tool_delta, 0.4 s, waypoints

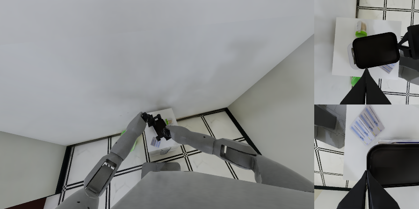R 90 953 244, -2 100 7, -47 -7 88, 2. L -22 877 346, 41 91 12, 28 0 -96, 0. Base. Camera 1074, 0 84 54, 100 0 0

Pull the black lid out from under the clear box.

R499502514500500500498 L500500500 B500500500
